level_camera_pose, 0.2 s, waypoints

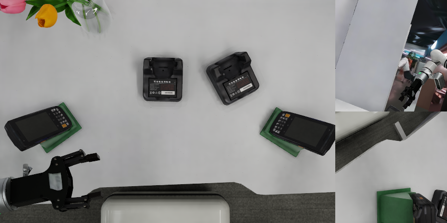R 379 691 -10, -50 81 31, -68 -59 44, 57. L -125 584 -51, 98 -4 21, 18 -34 -92, 61. Camera 878, 0 99 10, 100 0 0
R595673247450581531432441544057 L469646237598496521518466408061

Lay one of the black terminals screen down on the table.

R594674248450581531432441544056
